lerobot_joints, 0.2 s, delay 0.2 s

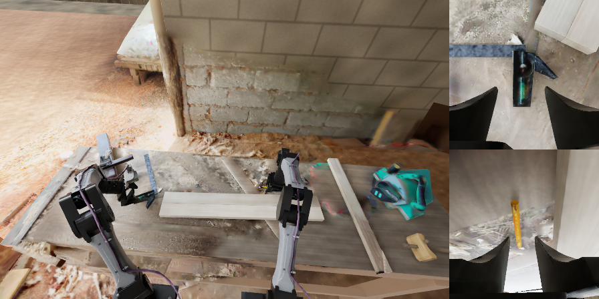R joints -7 148 132 -75 0 92, 493 -249 13, -2 1 -100, -99 14 2, 39. L joints 38 129 100 -71 49 104, 380 392 57, 38 -67 -64, -87 -49 -1, 74. Camera -48 -34 894, 67 3 -75, 7 -100 3
{"right_j1.pos": -6.6, "right_j2.pos": 148.3, "right_j3.pos": 132.4, "right_j4.pos": -75.2, "right_j5.pos": -0.2, "right_j6.pos": 91.7, "right_grip.pos": 45, "left_j1.pos": 38.3, "left_j2.pos": 128.8, "left_j3.pos": 99.7, "left_j4.pos": -71.0, "left_j5.pos": 49.3, "left_j6.pos": 103.8, "left_grip.pos": 85}

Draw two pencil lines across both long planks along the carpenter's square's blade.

{"right_j1.pos": -6.6, "right_j2.pos": 148.3, "right_j3.pos": 132.4, "right_j4.pos": -75.2, "right_j5.pos": -0.2, "right_j6.pos": 91.7, "right_grip.pos": 46, "left_j1.pos": 38.4, "left_j2.pos": 130.8, "left_j3.pos": 99.2, "left_j4.pos": -69.6, "left_j5.pos": 50.0, "left_j6.pos": 105.0, "left_grip.pos": 85}
